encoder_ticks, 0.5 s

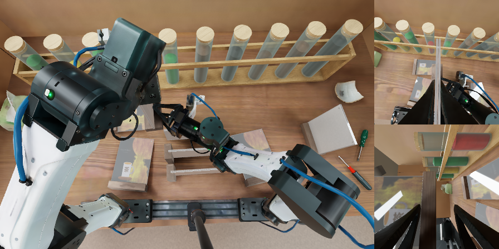R joints 47 98 34 61 -13 90, 288 107 207, 51 86 -5, -3 -4 -100, 62. L joints -35 86 113 -86 -22 -35, 292 130 380, 60 5 -80, 12 -99 3, 6. Camera 62 27 786, 31 -1 -95, -2 -100 0
2586,3169,2438,2745,1899,3073,62,1649,3027,3330,1064,1798,1646,6

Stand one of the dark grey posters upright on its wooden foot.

2525,2932,2319,2577,1873,2972,72,1661,3003,3287,1073,1767,1633,0
